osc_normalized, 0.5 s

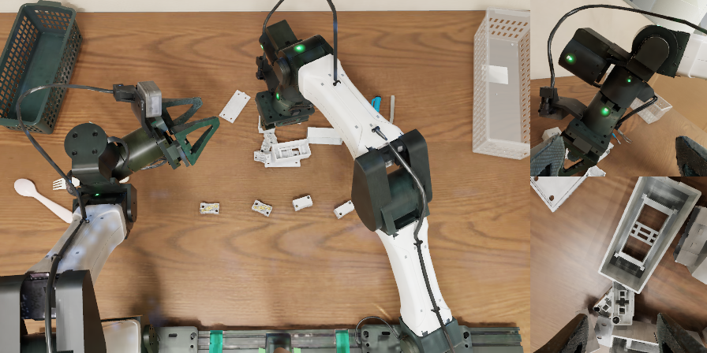R 436 5 64, 0 23 -97, 33 -92 -22, 43. L 360 125 255, 53 -85 1, -75 -47 46, 68. Camera 26 34 899, 33 -1 -94, -1 -100 1

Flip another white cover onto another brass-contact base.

[0.002, -0.001, 0.004, 0.000, -0.003, -0.001, 0.10, -0.001, -0.001, -0.001, 0.002, -0.008, 0.003, -0.51]
